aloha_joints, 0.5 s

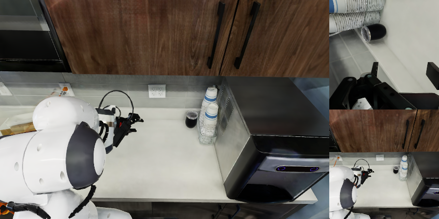R joints -5 -10 10 -148 -83 135 43, 508 -86 271, 45 -67 -59, -22 55 -80, 74. Camera -150 -208 1004, 73 -2 -68, -1 -100 2
[-0.079, -0.177, 0.167, -2.587, -1.450, 2.358, 0.753, 0.83]

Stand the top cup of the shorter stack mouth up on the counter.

[-0.156, -0.126, 0.108, -2.593, -1.848, 2.370, 1.267, 0.82]
